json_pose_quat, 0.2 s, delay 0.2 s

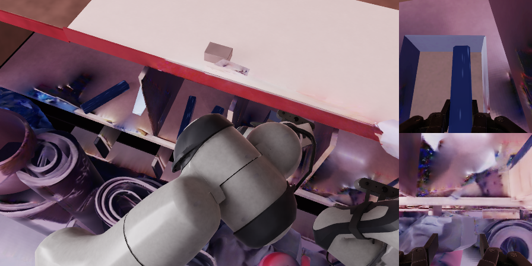R 427 -275 132, 34 -1 -94, -4 -100 0, 59. L 643 -45 55, 46 -8 -89, -21 -98 -2, 30. Camera 43 58 1047, 48 16 -86, 33 -95 0
{"right": {"position": [0.427, -0.275, 0.132], "rotation": [0.003, 0.985, -0.020, 0.170], "gripper": 0.059}, "left": {"position": [0.643, -0.045, 0.055], "rotation": [0.017, 0.965, -0.107, 0.238], "gripper": 0.030}}

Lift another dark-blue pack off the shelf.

{"right": {"rotation": [0.002, 0.985, -0.020, 0.170], "gripper": 0.060}, "left": {"position": [0.646, -0.048, 0.057], "rotation": [0.024, 0.963, -0.106, 0.246], "gripper": 0.045}}
